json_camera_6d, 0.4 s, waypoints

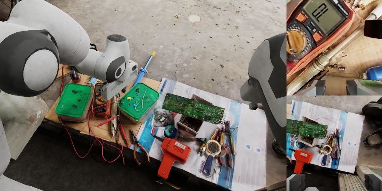R 344 35 539, -3 55 83, 98 17 -8, 78. L -103 -13 924, -3 68 73, 61 -56 56, 27. Camera 840, 0 -55 -83
{"right": {"position": [0.344, 0.035, 0.539], "rotation": [0.181, -0.816, 0.549, 0.983, 0.165, -0.078], "gripper": 0.078}, "left": {"position": [-0.103, -0.013, 0.924], "rotation": [-0.793, -0.462, 0.397, 0.609, -0.565, 0.558], "gripper": 0.027}}

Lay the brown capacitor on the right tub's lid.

{"right": {"position": [0.344, 0.035, 0.539], "rotation": [0.180, -0.816, 0.549, 0.983, 0.164, -0.078], "gripper": 0.078}, "left": {"position": [-0.102, -0.013, 0.934], "rotation": [-0.804, -0.462, 0.375, 0.593, -0.575, 0.563], "gripper": 0.027}}
